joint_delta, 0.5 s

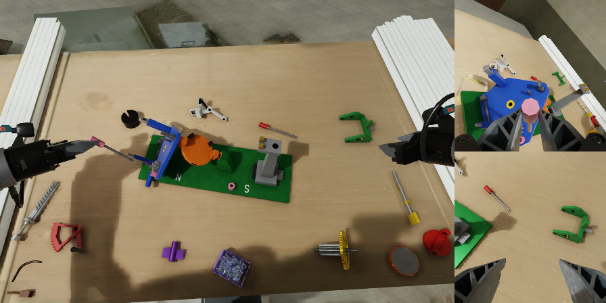R joints -84 53 55 -122 113 12 20, 371 -360 235, 54 19 -82, 34 -94 0, 50. L joints -62 9 73 -91 -90 37 -52, 412 298 213, 47 -81 -35, -49 -56 67, 14. Camera 101 15 757, 46 -2 -89, -5 -100 0

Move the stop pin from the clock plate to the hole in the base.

R500500500500500500500501 L698237228365614413534486
